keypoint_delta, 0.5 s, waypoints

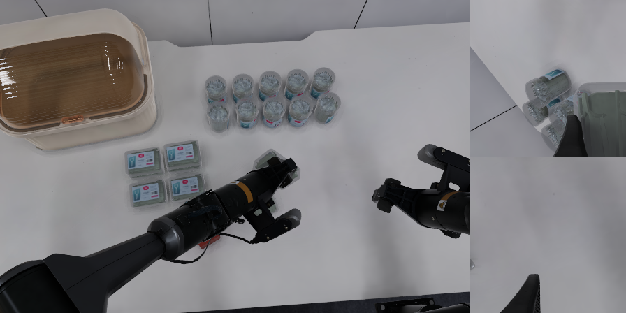R 306 656 146, -9 96 28, 93 18 -32, 97. L 87 691 216, 59 64 50, -60 76 -25, 56. Camera 845, 0 94 34, 100 0 0

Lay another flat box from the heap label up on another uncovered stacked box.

R455475518413421477370510498 L443473491541450535540469445
